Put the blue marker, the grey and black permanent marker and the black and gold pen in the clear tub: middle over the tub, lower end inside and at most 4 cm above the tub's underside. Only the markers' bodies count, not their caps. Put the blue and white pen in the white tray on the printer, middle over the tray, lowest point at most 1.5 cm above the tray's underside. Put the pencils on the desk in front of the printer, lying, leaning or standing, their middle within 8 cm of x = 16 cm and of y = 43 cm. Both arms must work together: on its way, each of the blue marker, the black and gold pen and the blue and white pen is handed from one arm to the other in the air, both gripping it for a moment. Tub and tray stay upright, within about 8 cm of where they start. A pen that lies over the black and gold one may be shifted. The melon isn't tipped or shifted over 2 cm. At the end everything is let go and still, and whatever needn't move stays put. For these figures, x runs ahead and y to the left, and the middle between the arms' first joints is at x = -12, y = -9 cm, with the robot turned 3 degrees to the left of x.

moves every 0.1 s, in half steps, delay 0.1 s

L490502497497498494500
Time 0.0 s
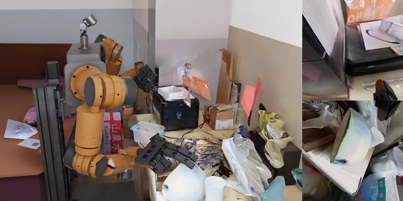C520 R537679546576564508489501599150e447670532 L511680812556583507559466426151e436670836

L483506494496496487500
L466514483488490480500e415512469
L453520474484484472500e388512449
L443540428474480481500
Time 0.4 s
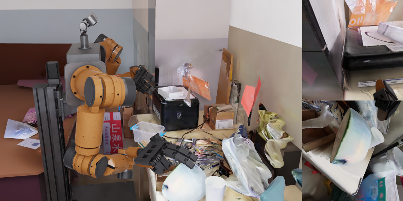C520 R537679546576564508489501599150e447670532 L506682809567574506557453432151e424672828

L446550386466476483500
L466548360466478496500e414494343
L485546341468482510500e429476362
L495540334476488517500
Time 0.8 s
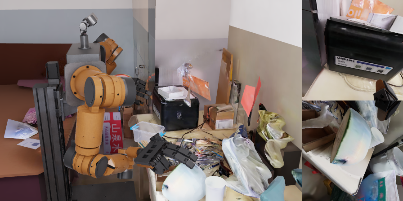C520 R537679546576564508489501599150e447670532 L498692783573569502562436455151e404673799

L507532336479490523500
L519524337482490526500
L520522333486492530500e444460499
L522518333493490535500e463470507
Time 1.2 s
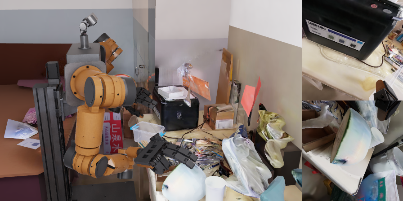C520 R537679546576564508489501599150e447670532 L501700747558581497577444471151e394665780

L524514332497490540500
L526510332504488543500
L528510332514484546500e557522493
L509518356527480538500e582530489
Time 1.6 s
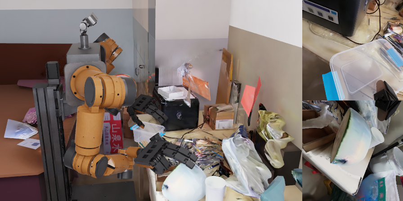C520 R537679546576564508489501599150e447670532 L507705712528596504594473480151e394663779

L494530374540476533500e620536477
L471542415538472519500e612532490
L476534469537470495500e590518490
L481526491524480489500
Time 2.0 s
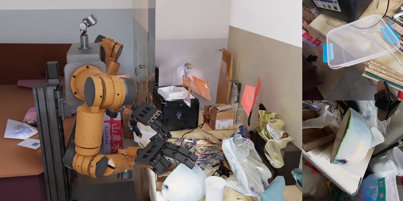C520 R537679546576564508489501599150e447670532 L503715693504595531600497496151e412668777

L484516496511490493500
L492510501506496499500
hold
hold
